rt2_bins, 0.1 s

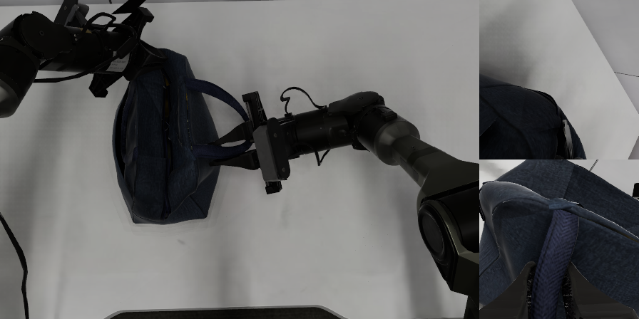R 340 8 142, -5 93 -37, 85 24 47, 17. L 479 98 180, 36 -58 -73, 47 -56 68, 3. Camera 11 -22 940, 37 0 -93, -1 -100 0

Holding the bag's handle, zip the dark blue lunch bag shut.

0 128 128 128 128 127 128 227 129 129 128 129 123 120 255
